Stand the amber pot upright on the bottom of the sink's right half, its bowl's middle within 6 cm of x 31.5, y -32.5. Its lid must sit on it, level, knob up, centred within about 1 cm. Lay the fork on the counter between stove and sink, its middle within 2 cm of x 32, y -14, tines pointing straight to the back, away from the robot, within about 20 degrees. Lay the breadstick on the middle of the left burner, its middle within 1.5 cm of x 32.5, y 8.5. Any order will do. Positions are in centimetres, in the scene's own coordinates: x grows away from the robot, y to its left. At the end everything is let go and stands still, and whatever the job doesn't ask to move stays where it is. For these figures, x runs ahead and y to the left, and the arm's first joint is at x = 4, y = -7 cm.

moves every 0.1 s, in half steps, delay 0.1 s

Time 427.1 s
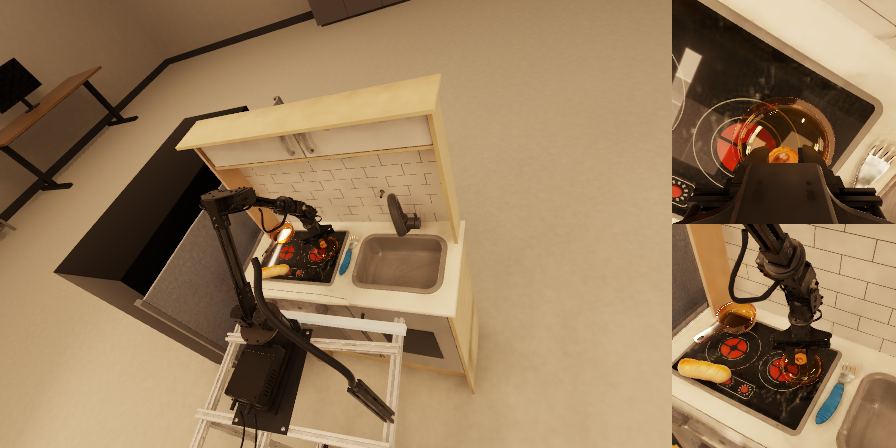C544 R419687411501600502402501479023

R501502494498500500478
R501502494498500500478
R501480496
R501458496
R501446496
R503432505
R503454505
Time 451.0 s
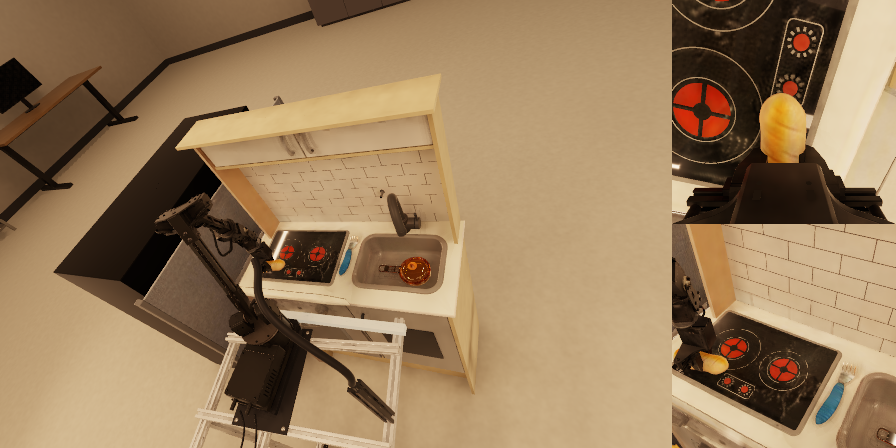C544 R377684399499600502508498600024

R502496498
R500496498
R500496498
R500496500
hold
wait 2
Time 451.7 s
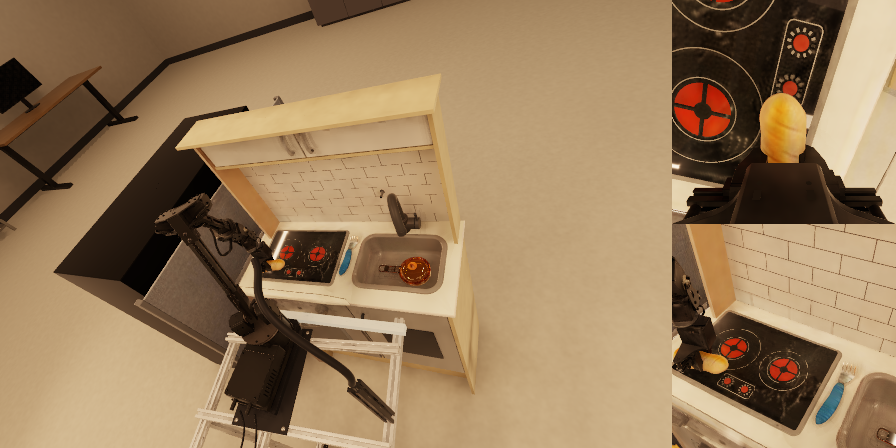C544 R377683399499600502507498600024

R506498518498498498500
R513498535
R518498551502498500500
R522500560
R524508558498500500500
R522514552
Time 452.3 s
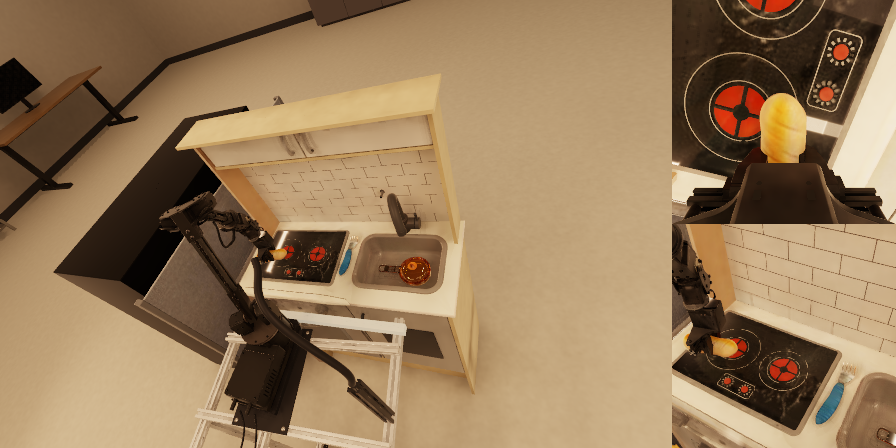C544 R379681408499600502504498600024

R517514536500498500500
R511520523
R506524518
R505526515
R505524513
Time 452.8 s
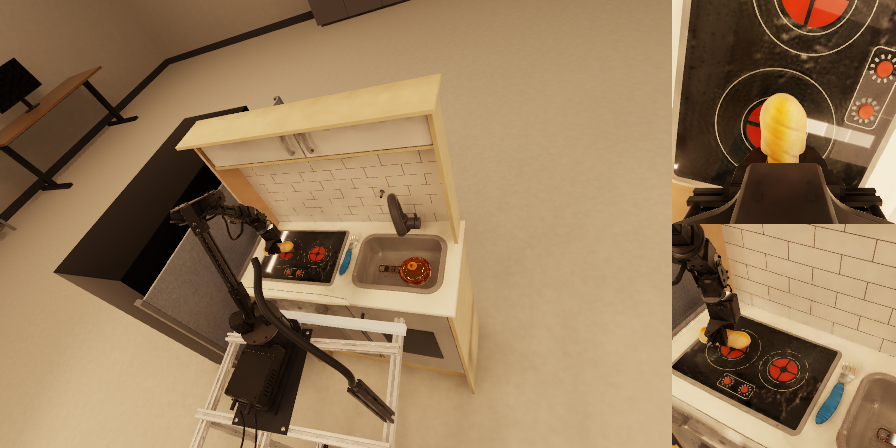C544 R382685415500600501503499600024

R503520513
R502518511
R503520507
R501520504
R501518504
